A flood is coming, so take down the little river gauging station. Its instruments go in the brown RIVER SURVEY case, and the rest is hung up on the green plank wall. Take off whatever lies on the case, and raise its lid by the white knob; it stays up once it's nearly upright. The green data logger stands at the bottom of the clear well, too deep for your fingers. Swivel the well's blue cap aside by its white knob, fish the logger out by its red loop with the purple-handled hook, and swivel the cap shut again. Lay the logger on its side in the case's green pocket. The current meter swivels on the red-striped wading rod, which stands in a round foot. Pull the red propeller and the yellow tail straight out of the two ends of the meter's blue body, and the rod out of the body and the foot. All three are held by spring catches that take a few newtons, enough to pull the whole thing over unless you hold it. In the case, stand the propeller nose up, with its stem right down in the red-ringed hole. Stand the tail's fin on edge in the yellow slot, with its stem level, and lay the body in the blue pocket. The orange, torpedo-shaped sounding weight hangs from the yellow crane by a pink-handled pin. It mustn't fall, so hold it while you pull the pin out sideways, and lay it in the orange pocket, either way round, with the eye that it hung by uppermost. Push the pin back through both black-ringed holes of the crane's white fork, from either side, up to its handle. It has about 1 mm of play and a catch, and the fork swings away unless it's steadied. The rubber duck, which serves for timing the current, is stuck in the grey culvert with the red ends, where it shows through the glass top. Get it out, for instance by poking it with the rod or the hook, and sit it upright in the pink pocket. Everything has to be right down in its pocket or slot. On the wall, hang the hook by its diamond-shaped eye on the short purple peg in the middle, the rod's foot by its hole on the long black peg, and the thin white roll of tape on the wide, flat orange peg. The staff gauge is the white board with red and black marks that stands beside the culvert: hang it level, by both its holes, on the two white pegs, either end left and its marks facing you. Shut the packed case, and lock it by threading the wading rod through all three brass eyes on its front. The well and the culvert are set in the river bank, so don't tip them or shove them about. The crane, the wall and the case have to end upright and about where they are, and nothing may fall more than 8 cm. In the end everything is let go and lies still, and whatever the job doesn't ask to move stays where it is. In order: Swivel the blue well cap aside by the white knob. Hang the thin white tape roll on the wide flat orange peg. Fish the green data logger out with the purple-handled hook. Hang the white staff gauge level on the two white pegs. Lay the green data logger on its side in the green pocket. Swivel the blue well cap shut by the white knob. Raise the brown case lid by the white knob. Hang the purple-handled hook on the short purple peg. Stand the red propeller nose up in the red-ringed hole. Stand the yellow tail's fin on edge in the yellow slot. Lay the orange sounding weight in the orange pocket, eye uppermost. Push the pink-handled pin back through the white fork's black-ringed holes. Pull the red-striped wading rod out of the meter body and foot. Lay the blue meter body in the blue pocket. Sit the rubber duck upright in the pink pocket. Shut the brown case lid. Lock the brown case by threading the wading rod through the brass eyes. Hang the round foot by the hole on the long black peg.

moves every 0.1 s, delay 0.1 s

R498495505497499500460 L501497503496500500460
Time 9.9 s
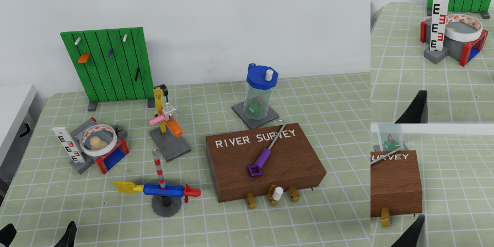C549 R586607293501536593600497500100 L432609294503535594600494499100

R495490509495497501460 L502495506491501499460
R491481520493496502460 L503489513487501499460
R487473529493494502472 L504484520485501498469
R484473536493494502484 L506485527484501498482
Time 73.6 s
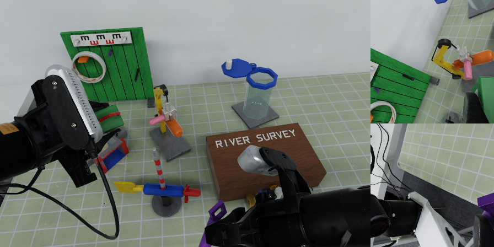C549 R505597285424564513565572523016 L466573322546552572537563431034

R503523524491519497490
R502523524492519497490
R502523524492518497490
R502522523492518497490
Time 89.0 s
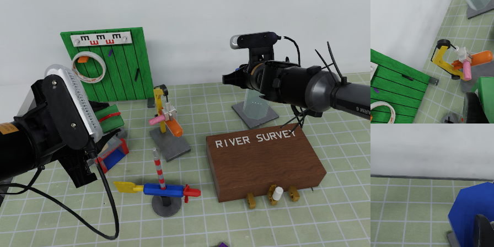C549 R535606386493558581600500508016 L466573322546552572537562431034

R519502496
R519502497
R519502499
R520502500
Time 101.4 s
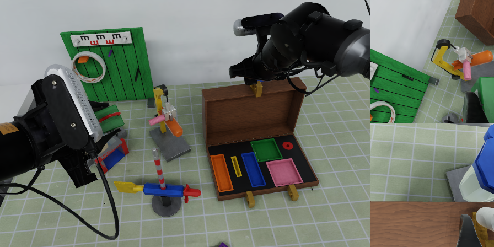C549 R536597371492583555599500514038 L466573322546552572537562431034

R499479486
R500473482
R501471481
R500481486
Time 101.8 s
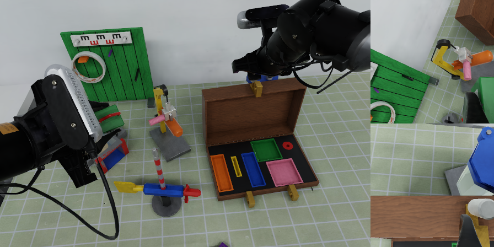C549 R537591368492583555599501513038 L466573322546552572537562431034

R499490491
R498496496
R497498497
R497498497
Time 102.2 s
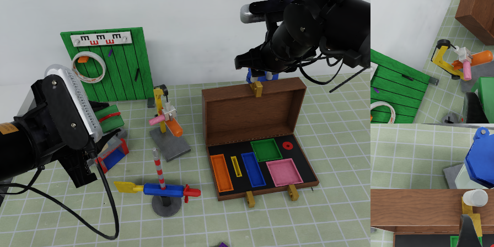C549 R537588365492583555599501513038 L466573322546552572537562431034

R497498497
R498498498
hold
hold
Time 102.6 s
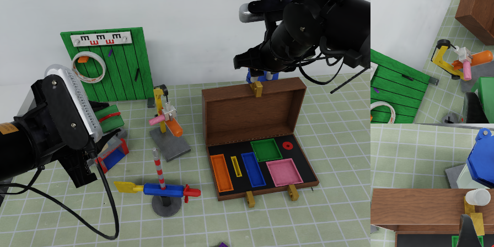C549 R536588365492583556599501514038 L466573322546552572537562431034

hold
R511496495501501501500 L506501503501504503490
R521492490502502501500 L512502507502508507490
R529487484504503502500 L518503510504511511490
R534484483506503503500 L522506511504513513490
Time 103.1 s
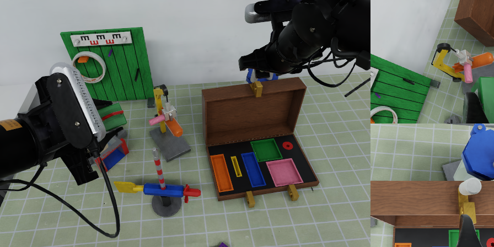C549 R539586362492583556599501513038 L468573323548552571532564431034

R530486485506503503500 L519506510504511512490
R530487485507503503500 L519506512505512512490
R531487483508503503500 L520505512505512513490
R528489484507503503500 L519505511505511512490
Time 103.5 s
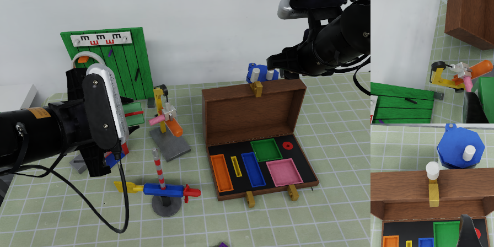C549 R549581355491579561599504509038 L475574326550556566514570430034

R527489485507503503500 L522506512506513513490
R526490485507503502500 L525507514507515515490
R517494490505502502500 L529508516508517516490
R509497497503501501500 L531510516509517517490
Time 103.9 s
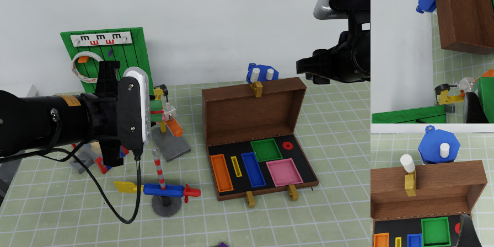C549 R559577348492574567600506506038 L484576330552560561490575435034

R503499502 L531511516509517517490
R501500503 L531512516510518517490
R501501503 L531513516510518517490
R501501503 L532513516510518517490
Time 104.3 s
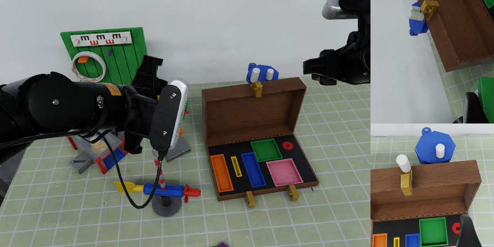C549 R559577347492573568600506505038 L495580334553564556464577447034

R501501502 L532515516510518517490
L532516515510518517490
L531519514510518517490
L531520513509518517490
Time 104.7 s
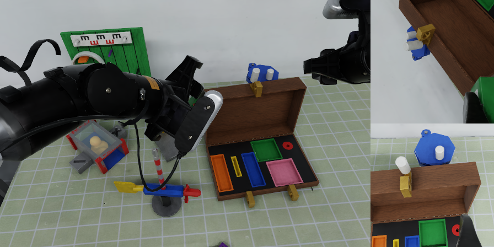C549 R560577348491573568600506506038 L505584339552567553442573464034

L531522513509518517490
L531523512509518517490
L530525511509518517490
L530526510510519517490
